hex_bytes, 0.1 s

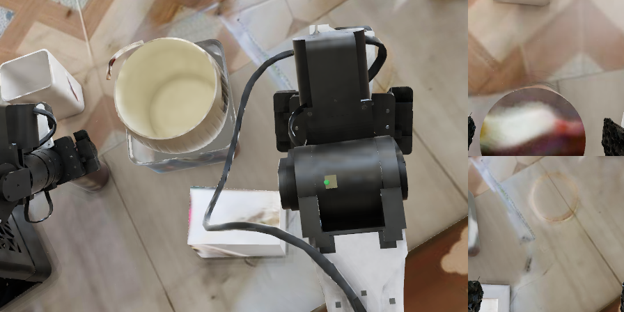R 10 564 228, 4 83 56, 100 -1 -7, 93. L -446 755 253, -13 90 42, 95 0 31, 93. Camera 861, -20 93 30, 98 20 0

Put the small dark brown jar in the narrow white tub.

8008008008008008000008047FC7FF800800800734
